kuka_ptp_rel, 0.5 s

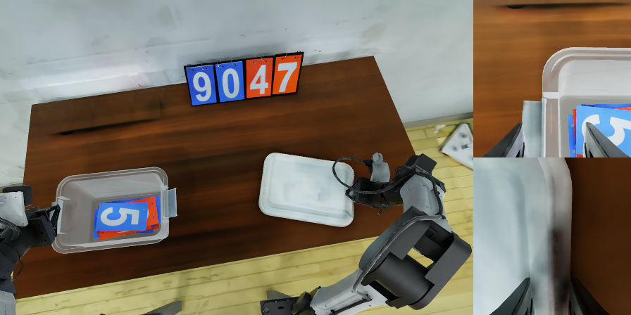R joints -45 113 72 -49 -23 -27, 291 -430 24, 27 28 -92, -26 -90 -35, 26. L joints 35 65 51 -38 25 25, 288 345 189, 71 -2 -71, 1 -100 4, 41. Camera 108 -72 853, 37 -4 -93, -10 -99 0

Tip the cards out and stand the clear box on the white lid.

R: PTP_REL {A1 -0.29, A2 -1.19, A3 2.20, A4 -3.40, A5 0.00, A6 -0.31}
R: GRIP(44.1)
L: PTP_REL {A1 -0.38, A2 1.85, A3 -8.12, A4 10.00, A5 -0.57, A6 0.02}
L: GRIP(41.6)
